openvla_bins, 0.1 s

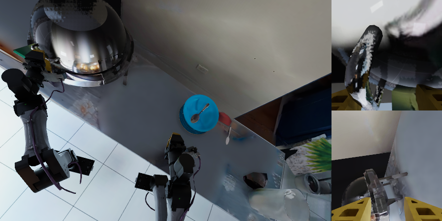R 35 120 732, -5 -72 70, -29 68 68, 29. L -503 -221 667, 5 -90 43, -28 40 87, 50. Camera 988, 28 -36 -89

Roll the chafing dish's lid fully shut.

128 128 128 128 128 128 81 128 138 123 127 128 128 137
